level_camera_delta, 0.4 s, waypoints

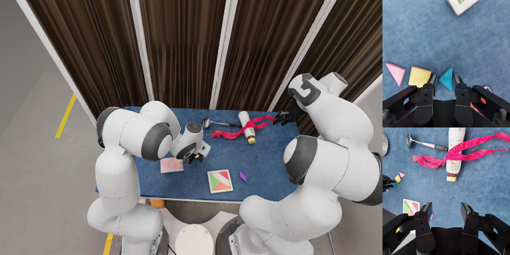R 462 842 601, -35 94 2, 92 33 22, 50. L 28 1089 515, 0 100 0, -47 0 -88, 28. Camera 1111, 2 83 56, 100 -2 0

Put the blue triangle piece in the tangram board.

R500500500 L501500500500500500472
